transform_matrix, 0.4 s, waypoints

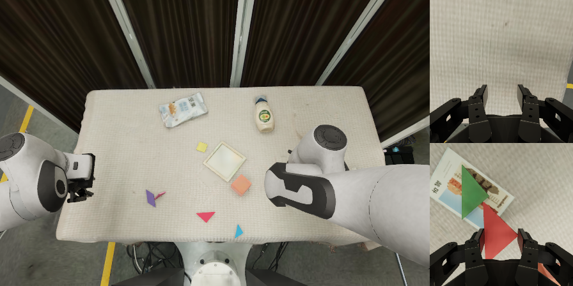R 404 -254 74, 0 0 -100, -81 59 0, 45. L 361 400 111, 0 0 -100, -99 -11 0, 42. Camera 183 -17 866, 40 2 -92, 1 -100 -1
right matrix: -0.589 -0.808 0.001 0.404 -0.808 0.589 0.001 -0.254 -0.002 0.000 -1.000 0.074; gripper: 0.045
left matrix: 0.114 -0.994 -0.001 0.361 -0.993 -0.114 -0.002 0.400 0.002 0.001 -1.000 0.111; gripper: 0.042

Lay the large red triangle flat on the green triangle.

right matrix: -0.618 -0.786 -0.004 0.408 -0.786 0.618 0.000 -0.301 0.002 0.003 -1.000 0.055; gripper: 0.005
left matrix: 0.114 -0.994 0.000 0.361 -0.994 -0.114 -0.003 0.400 0.003 0.000 -1.000 0.111
